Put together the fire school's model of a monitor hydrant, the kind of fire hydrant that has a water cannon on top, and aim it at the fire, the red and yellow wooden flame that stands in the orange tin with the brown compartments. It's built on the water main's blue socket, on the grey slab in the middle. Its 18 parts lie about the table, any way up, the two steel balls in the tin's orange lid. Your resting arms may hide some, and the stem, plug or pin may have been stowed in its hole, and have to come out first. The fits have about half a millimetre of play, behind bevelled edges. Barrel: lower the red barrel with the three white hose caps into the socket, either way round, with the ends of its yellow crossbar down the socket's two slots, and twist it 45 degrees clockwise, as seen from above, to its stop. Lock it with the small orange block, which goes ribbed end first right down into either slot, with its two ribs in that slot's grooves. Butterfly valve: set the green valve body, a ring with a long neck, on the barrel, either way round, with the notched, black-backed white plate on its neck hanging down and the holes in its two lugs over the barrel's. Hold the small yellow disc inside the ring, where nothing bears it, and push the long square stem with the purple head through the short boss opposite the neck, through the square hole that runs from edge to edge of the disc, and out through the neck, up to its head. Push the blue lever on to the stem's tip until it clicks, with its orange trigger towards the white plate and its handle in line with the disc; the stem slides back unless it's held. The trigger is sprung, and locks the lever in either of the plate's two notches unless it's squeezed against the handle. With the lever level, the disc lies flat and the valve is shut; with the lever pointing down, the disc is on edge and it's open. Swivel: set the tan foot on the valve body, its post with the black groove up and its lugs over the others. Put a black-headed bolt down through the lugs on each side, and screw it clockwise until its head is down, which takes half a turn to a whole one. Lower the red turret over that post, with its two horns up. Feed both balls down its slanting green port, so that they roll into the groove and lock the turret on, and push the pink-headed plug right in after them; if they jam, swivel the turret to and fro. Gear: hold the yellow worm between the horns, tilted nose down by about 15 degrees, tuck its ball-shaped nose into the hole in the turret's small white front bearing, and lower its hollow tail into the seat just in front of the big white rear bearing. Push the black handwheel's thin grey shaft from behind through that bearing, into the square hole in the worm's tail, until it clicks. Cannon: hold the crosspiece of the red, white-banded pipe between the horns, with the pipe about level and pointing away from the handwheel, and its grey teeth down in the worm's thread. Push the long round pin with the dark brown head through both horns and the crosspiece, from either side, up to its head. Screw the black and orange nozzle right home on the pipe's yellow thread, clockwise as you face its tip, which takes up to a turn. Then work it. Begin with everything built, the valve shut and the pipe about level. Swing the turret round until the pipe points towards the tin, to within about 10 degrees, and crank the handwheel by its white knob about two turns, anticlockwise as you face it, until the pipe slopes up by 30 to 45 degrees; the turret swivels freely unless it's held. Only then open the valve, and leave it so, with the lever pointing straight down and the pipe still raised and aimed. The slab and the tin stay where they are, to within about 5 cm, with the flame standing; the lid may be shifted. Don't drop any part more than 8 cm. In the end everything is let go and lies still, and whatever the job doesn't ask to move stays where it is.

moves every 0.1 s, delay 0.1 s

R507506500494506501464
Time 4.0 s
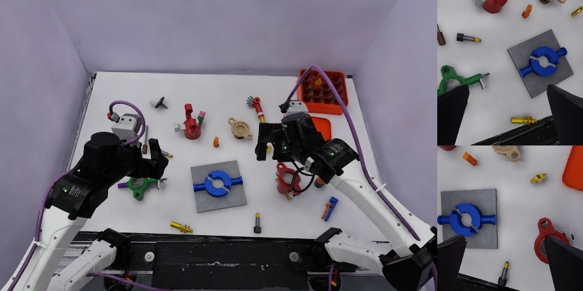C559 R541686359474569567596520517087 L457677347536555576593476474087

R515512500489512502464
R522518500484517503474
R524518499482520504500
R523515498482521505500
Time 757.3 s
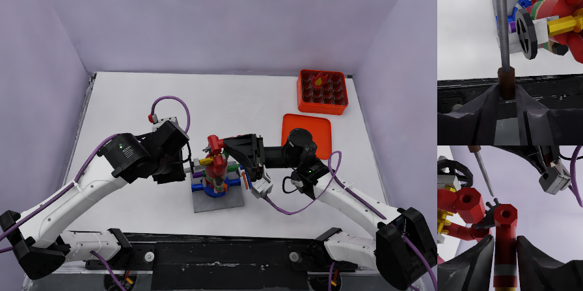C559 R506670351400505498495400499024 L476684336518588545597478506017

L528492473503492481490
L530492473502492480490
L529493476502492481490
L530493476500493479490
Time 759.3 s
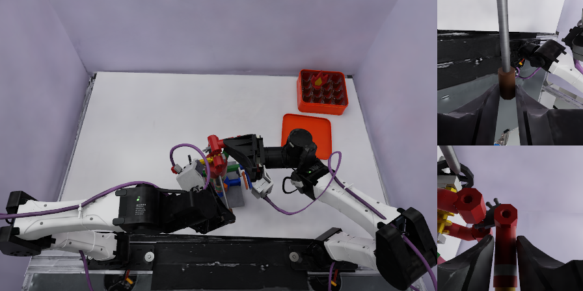C559 R506670350400505498495400500024 L510680308558570542571431516017

L503499508501501497490
L503500506
L502501503
L502502500
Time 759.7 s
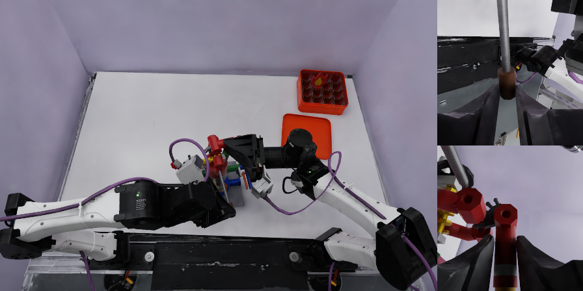C559 R506670350400505498495400500024 L510679311558569543570430517017

L502502499
L502502499
hold
hold
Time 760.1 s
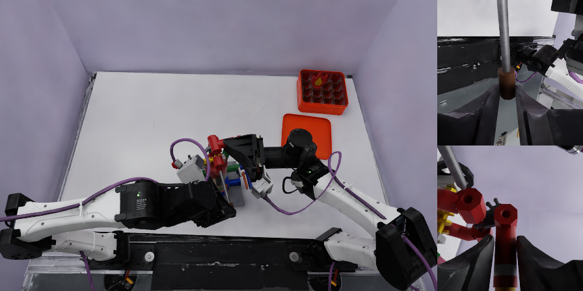C559 R506670350400505498495400500024 L510680311559569542570430516017

hold
L500497500
L500497499
hold
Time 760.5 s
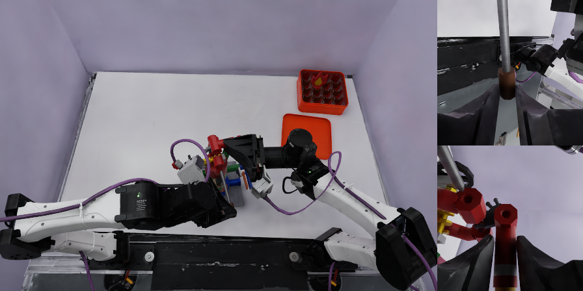C559 R506670350400505498495400500024 L511680311560568542569429516017

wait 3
R501501501 L499501504499499502490
R501502501502500500490 L498500507498499502490
R501504501 L499500506498500502490
R501505501 L499500504
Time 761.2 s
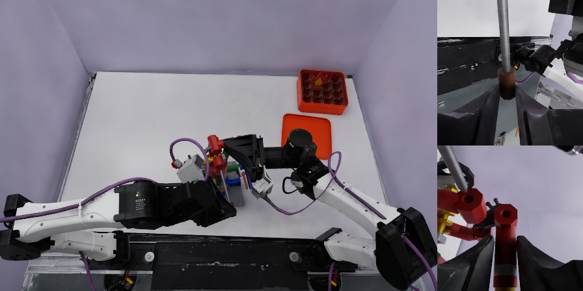C559 R506670350400505498495400500024 L511680311560568542568429516017

R501505501501500500490
R500505501
R500505502
R500505502
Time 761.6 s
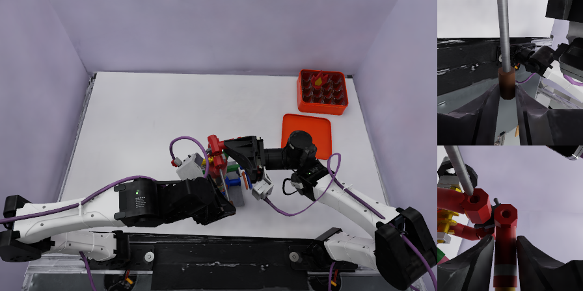C559 R506672350400505498495400500024 L510680312560568542569429517017

R500506502
R500506502 L500497500
R500509502500500499490 L500498501
R500512502498500498490
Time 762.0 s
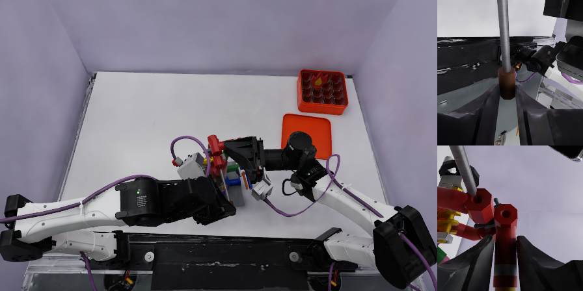C559 R506672350400505498495400499024 L510680312559569541570430517017

R500512502
R500512502498500498490
R500512502498500498490
R500512502497500498490
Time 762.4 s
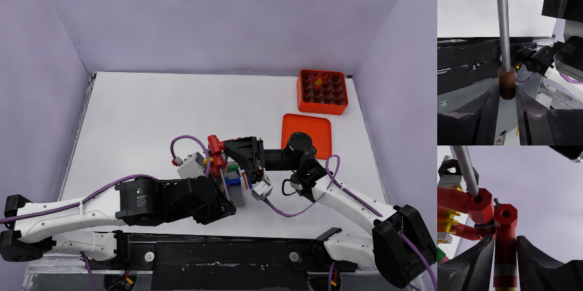C559 R506672350400504498496400498024 L510680313559569541570430517017

R500512502497500497490
R500512502497500497490
R500512501496500497490
R500512501496500497490
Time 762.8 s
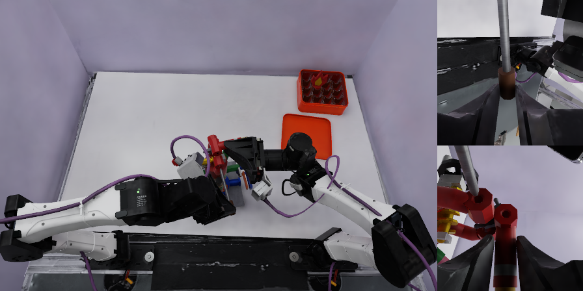C559 R506672350400504498496400496024 L510680313559569541570430517017

R500511501496500497490
R500511502495500497490
R500510501496500498490
R500510501495500498490
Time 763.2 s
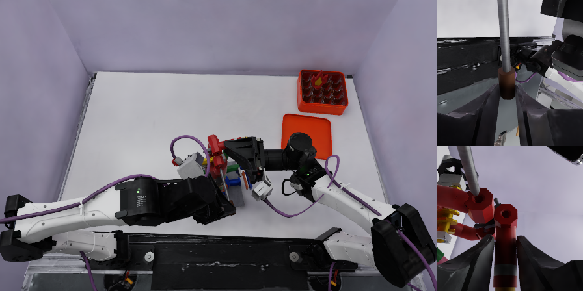C559 R506672350400504498496400495024 L510680313559569541570430517017

R500510501495500498490
R500510501495500498490
R500509500495500498490
R500509500495500498490
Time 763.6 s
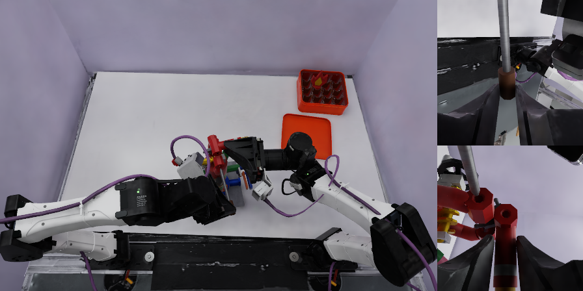C559 R506672350400503497497400495024 L510680313559569541570430517017

R500509500495501498490
R500509500495501498490
R500509500495501498490
R500509500495501498490
R500509500495501498490
R500506501495501498490
R500502501495501498490
R500502502495501498490
R500502502496501498490
R500502502497501498490
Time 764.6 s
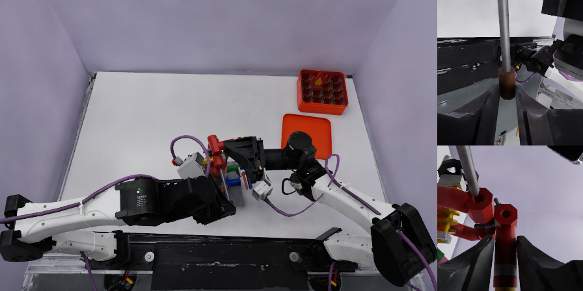C559 R506672350400504497496400496024 L510680313559569541570430517017

R500502502497501498490
R500502503497501499490
R500502503
R500502503
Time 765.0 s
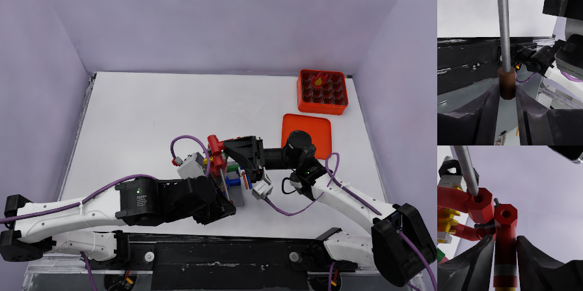C559 R506672350400505496495400497024 L510680313559569541570430517017

R500502503
R500502503
R500503503
R500503503
R500503502
R500503502
R500504501
R500505501
R500506501
R500507501
R500507501
R500507501
R501507501
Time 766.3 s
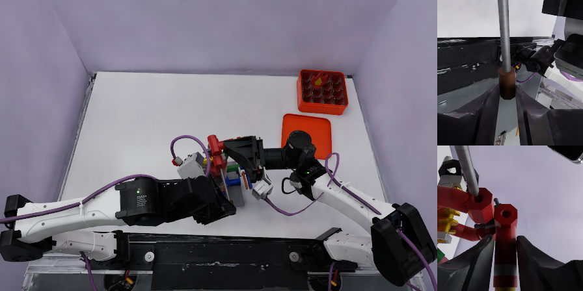C559 R506672350400504496496400497024 L510680313559569541570430517017

R500507501498502499490
R500507501498502499490
R500507501498502499490
R501507501498502499490
R501507501498502499490
R501507501498502499490
R500507501498502499490
R500507501498502499490
R501507501498502499490
R500504501497502498490
R500500501497502498490
R500497501497502498490
R500495502498502499490
R500495502
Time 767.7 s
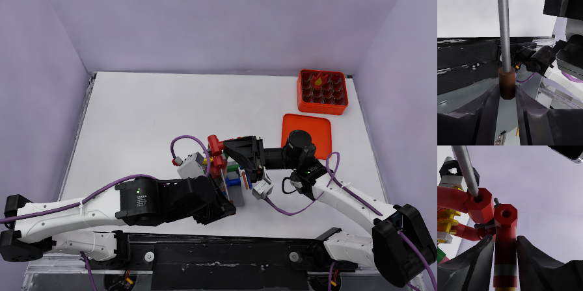C559 R506672350400506496495400499024 L510680313559569541570430517017

R500495502
R500495502
R500495502
R499495501
R499495501
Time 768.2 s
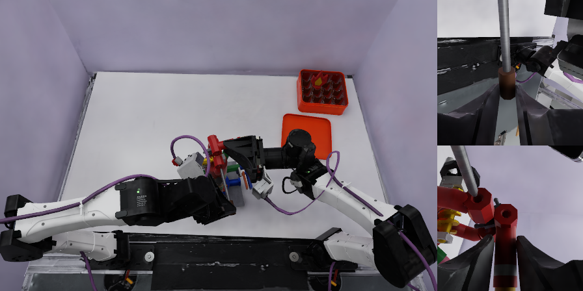C559 R506672350400506496494400499024 L510680313559569541570430517017

R500495502
R500495503
R500495503
R500495502
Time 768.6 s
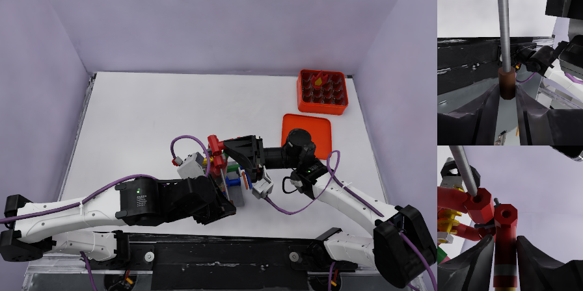C559 R506672351400506497493400501024 L510680313559569541570430517017

R500495502
R500493501503501501490
R499486499507499503490
R499487499506499503490
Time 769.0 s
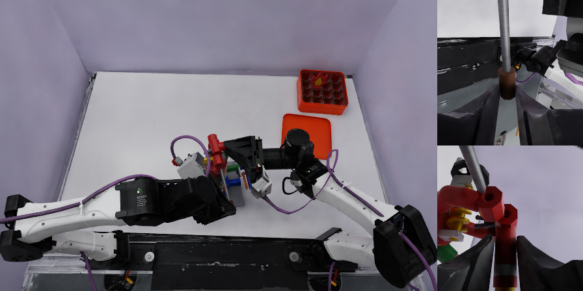C559 R506675352400509499491401506024 L510680313559569541570430517017

R499487498506499503490
R499488499507499503490
R499490499507499504490
R500492499506500504490
R500494499506500504490
R499496499506500503490
R499499499505500503490
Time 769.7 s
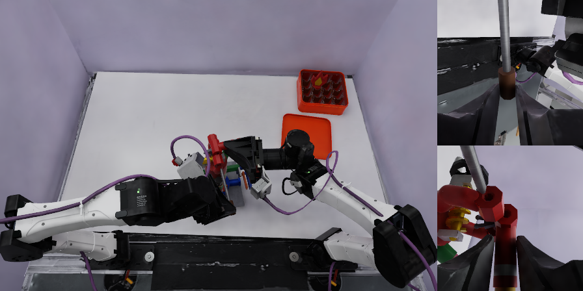C559 R506675352400508499492400504024 L510680313559569541570430517017

R499501499504499503490
R500502499504499502490
R500504499503499502490
R500505499
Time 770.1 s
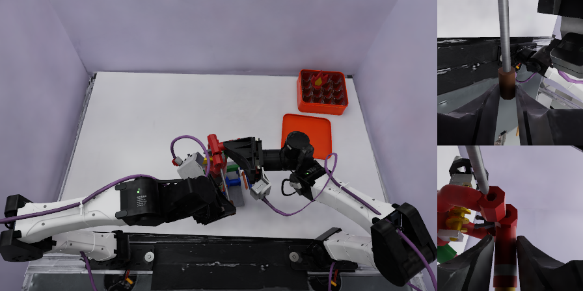C559 R506675351400507500493400502024 L510680313559569541570430517017

R500508499
R500509499501499501490
R500507499
R500504499
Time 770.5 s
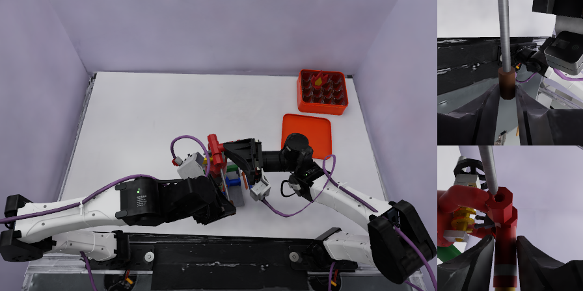C559 R506677351400507499493400501024 L510680313559569541570430517017

hold
hold
hold
hold
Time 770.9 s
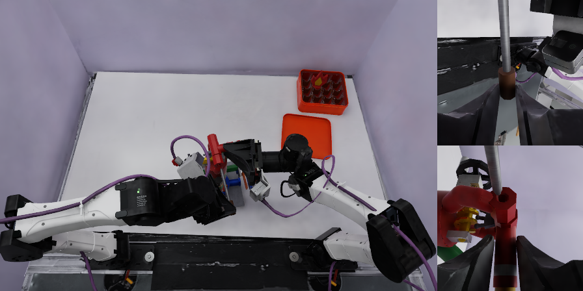C559 R506678351400507499493400501024 L510680313559569541570430517017

hold
hold
hold
hold
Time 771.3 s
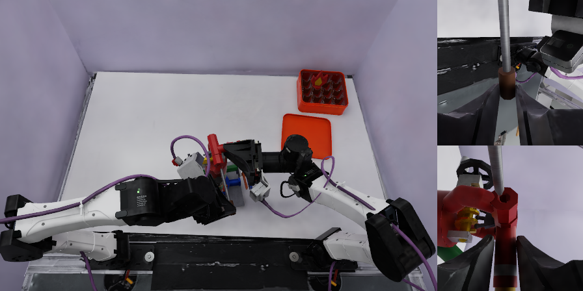C559 R506678351400506499494400500024 L510680313559569541570430517017

hold
R500501499
R499502499
R499502499
hold
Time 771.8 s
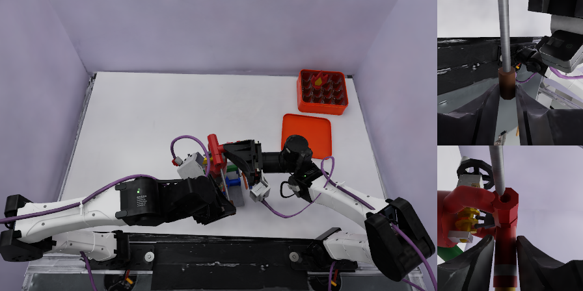C559 R506678351400506499494400501024 L510680313559569541570430517017

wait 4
L499499500
L497498501
L497497503
L496496504
L496496503
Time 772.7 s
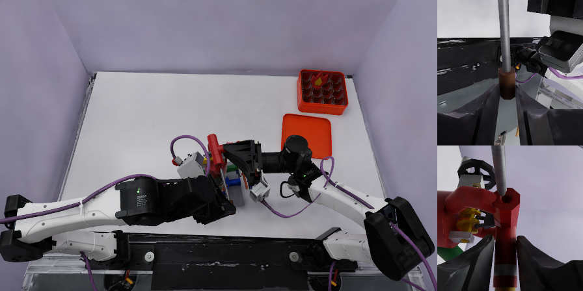C559 R506679351400506499494400501024 L510680313559569541570430517017

L497496501
L497496499
L497496499
L497496499
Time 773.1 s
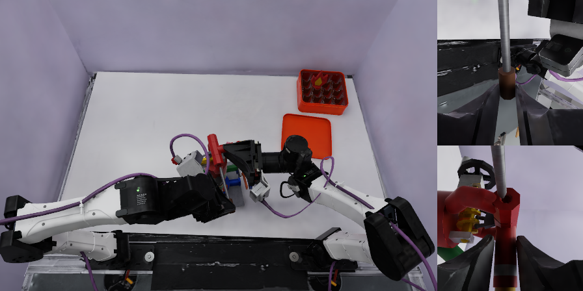C559 R506679351400506499494400501024 L510680314559570542570431518017

L497496499
L497496499
L498496499
L498496500
L499496500
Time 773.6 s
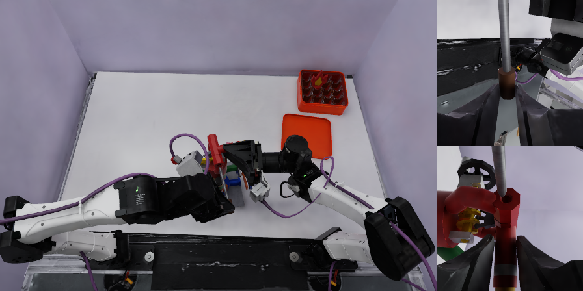C559 R506679351400506499494400501024 L509680314559570541570431517017

L500497500
L501497500
L501497500
L502497500
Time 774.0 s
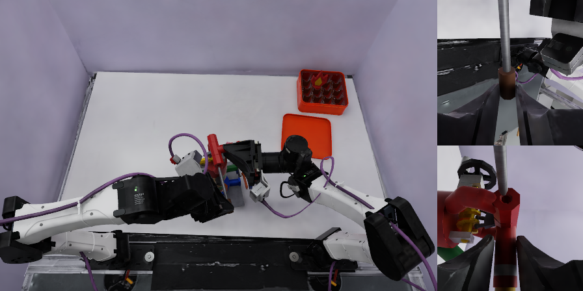C559 R506679351400506499494400501024 L509679314559570541570431517017

L501498500
hold
hold
hold
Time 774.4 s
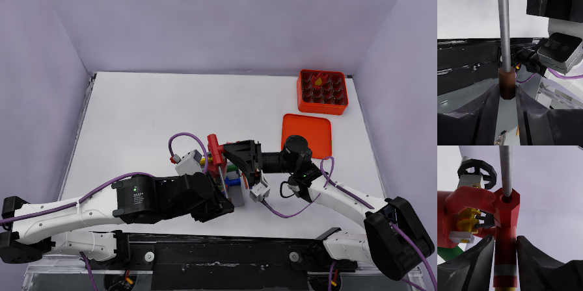C559 R506679351400506499494400501024 L509679314559569541570430517017

hold
L500501501499500501490
L500501503498500501490
L500500505
L500501508
L500503507
L500504508
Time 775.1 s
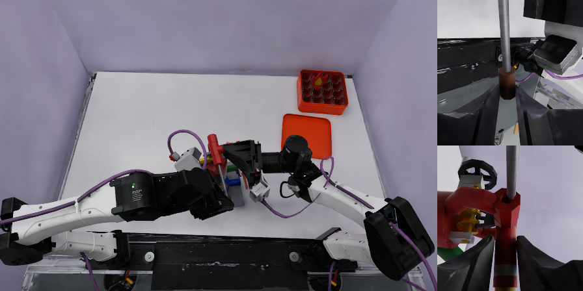C559 R506679351400506499494400501024 L509677315560569540569430518017

L499505510
L499505512
L499504513
L500503512
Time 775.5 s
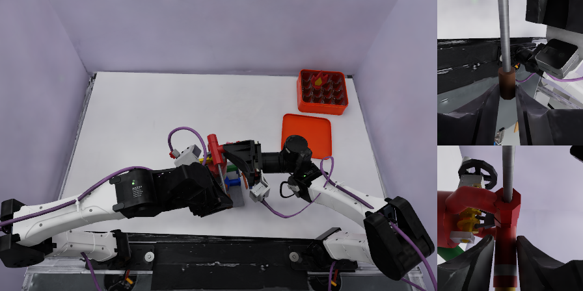C559 R506679351400506499494400501024 L508678316559571539570431519017

L500502512
L501502511
L501502510
L501502511
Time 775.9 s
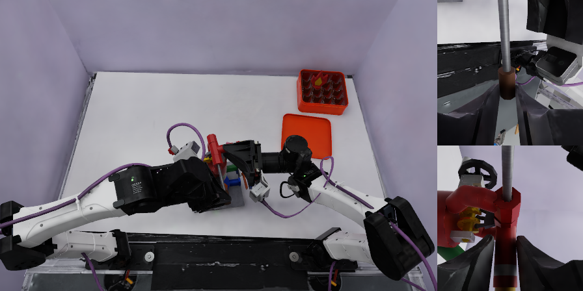C559 R505679351400506499494400501024 L507678319559571539570431519017

L502502510
L502502511
L502503511
L501502512500499500490
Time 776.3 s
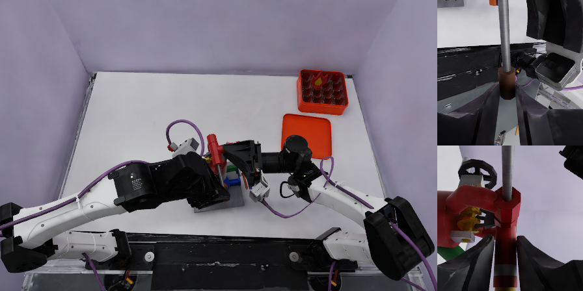C559 R505679351400506499494400501024 L507678321559571539570431519017

L502502509
L502503507
L502503506
L502503506
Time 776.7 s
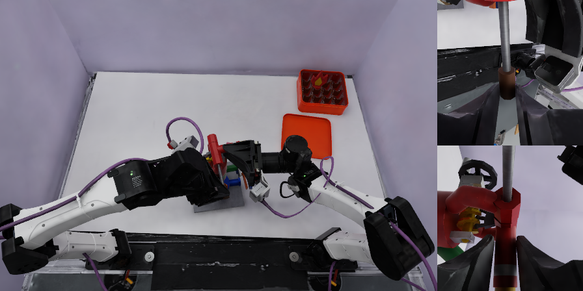C559 R505679351400506499494400501024 L506678323559571539570431519017

L502503506
L502503506
L502503505
L502503504
L501502504
L501502503
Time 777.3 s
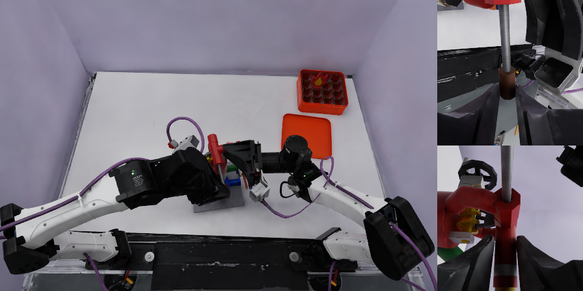C559 R505679351400506499494400501024 L507678323559571539570431519017

L500500503
L500500503
L500500503
L500500503
L500500502
L500500498
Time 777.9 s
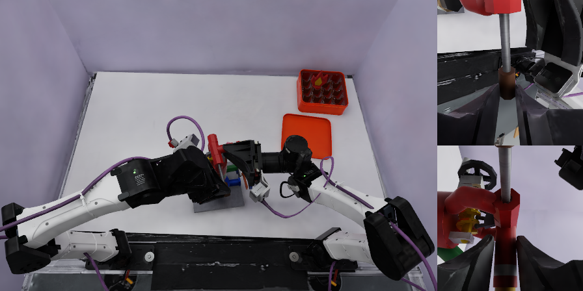C559 R505679351400506499494400501024 L507679325558571540570431520016

L500500495
L500500495
L499500498
L498500501500502500490
L498500504
L498500505
L498500507
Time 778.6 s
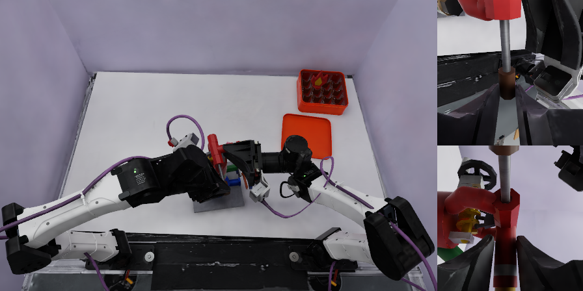C559 R505679351400506499494400501024 L507679325558571541570432520017

L498500507
L499501507499503500490
L499501506499503500490
L500501506498503500490
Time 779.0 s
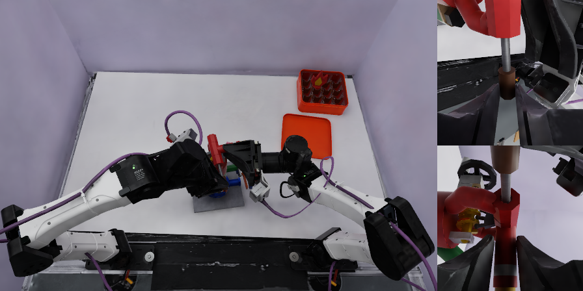C559 R505679351400506499494400501024 L506679329557570542570431520017

L500501505498503500490
L500500505498503500490
L499500504498504500490
L499500505498504500490
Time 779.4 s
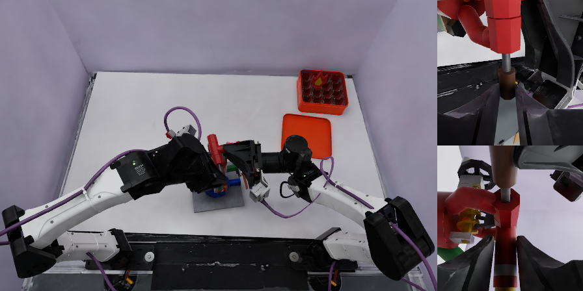C559 R505679351400506499494400501024 L505679332557570542570431520017

L499500505498504500490
L499500505498503500490
L499500506498503500490
L499501506498503500490
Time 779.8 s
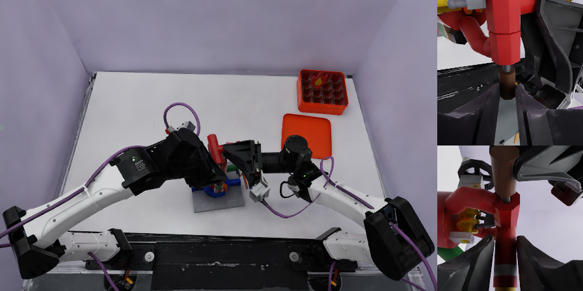C559 R506679351400506499494400501024 L504679335558570542570431519017

L499500506498503500490
L500500503498503500490
L500500503
L499501503498502501490
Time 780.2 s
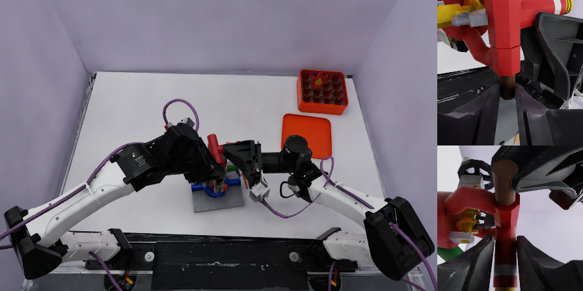C559 R506679351400506499494400501024 L504679338558570542569431519017

L499500503
L500501502
L500501502
L500501502
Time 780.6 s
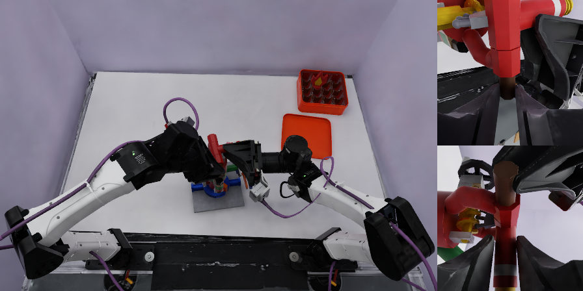C559 R506679351400506499494400501024 L503679338558570540570431519017

L500501502
L500501502
hold
hold
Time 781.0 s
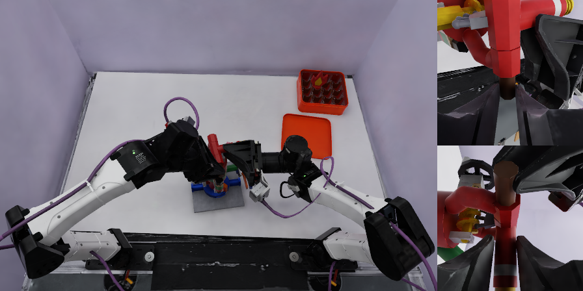C559 R506679351400506499494400501024 L503679338559571539570431519017

hold
hold
hold
hold
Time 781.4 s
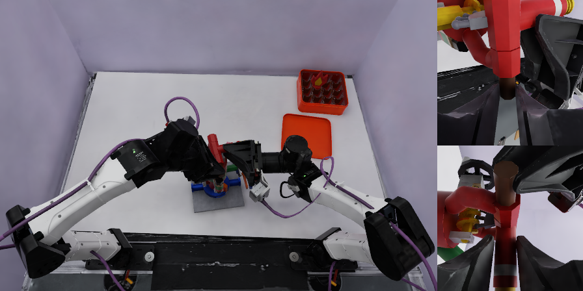C559 R506679351400506499494400501024 L503679338559571539570431519017

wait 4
R500500500500500500514
R500500500500500500510
R500500500500500500509
hold
hold
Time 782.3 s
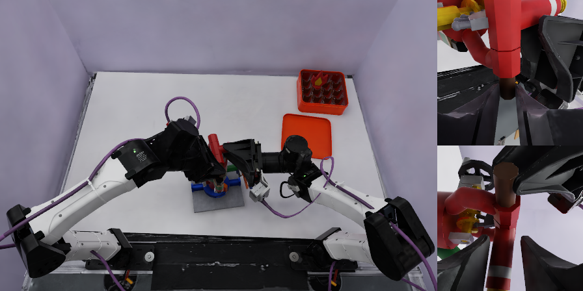C559 R506679351400506499494400501033 L504679338559571538570431519017

hold
R507502496499500499500
R513503492497499498500
R519506492494501498500
R522509492491501497500
R522510494485504497500
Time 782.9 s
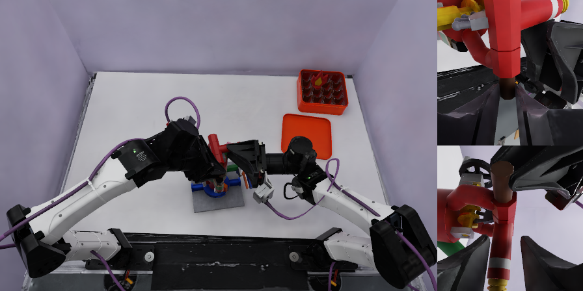C559 R508678351400506500494400501033 L504679338559571538570431519017

R522510495480506497500
R522507495475508498500
R523506497472511498500
R523506501470513498500
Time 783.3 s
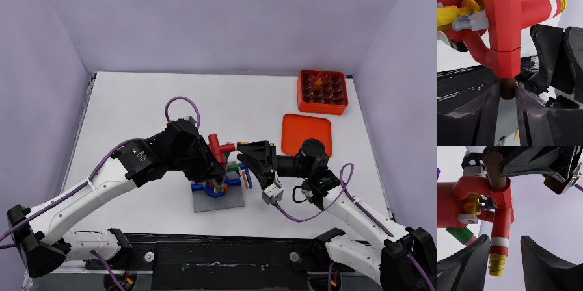C559 R516677349400507507494401514033 L504679338559571538570431519017

R522505504469514499500
R521502508469515500500
R520497510470516501500
R519493510471516502500
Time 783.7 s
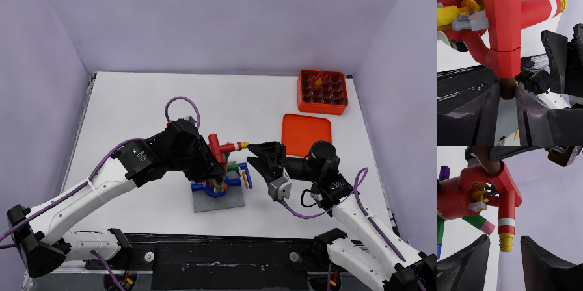C559 R522677350402511517496408538033 L504679338559571538570431519017

R519492509471517503500
R519492509471517504500
R520492509472517505500
R520491510472517506500
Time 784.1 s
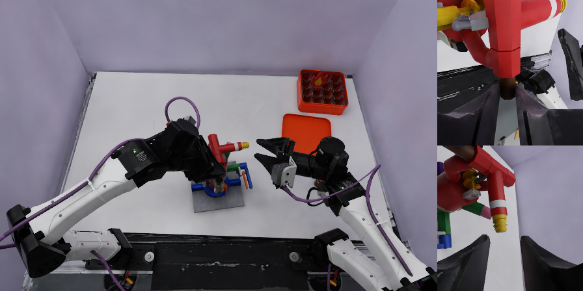C559 R527674352405514528505418556033 L504679338559571538570431519017

R519491510473517507500
R518490509474517508500
R518489509474518508500
R518488509475518509500
